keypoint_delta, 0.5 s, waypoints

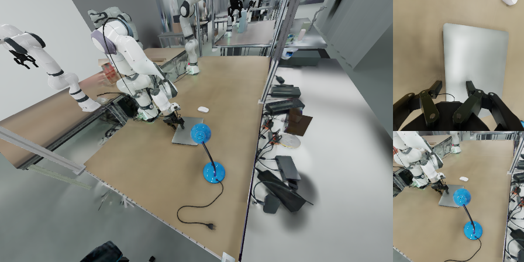R -237 723 678, 22 97 -5, 95 -22 -20, 63. Camera 745, -9 75 66, 99 12 0

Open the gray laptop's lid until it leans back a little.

R511503498500499499499499499
